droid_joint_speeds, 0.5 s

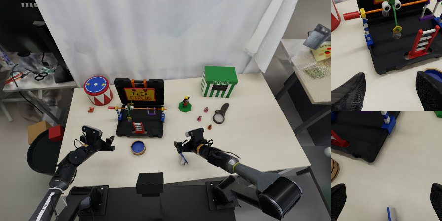R joints 27 67 -16 -42 -5 61, 230 -145 127, 60 44 -67, 34 -90 -28, 98. L joints -1 50 -21 -45 23 55, 245 233 189, 72 -28 -64, -36 -93 1, 60. Camera -112 -33 950, 54 -3 -84, -5 -100 0

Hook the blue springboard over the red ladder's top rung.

[0.21, 0.12, -0.21, 0.64, 0.57, 0.11, 0.00, 0.01, 0.01, -0.01, -0.02, 0.01, 0.02, 0.38]
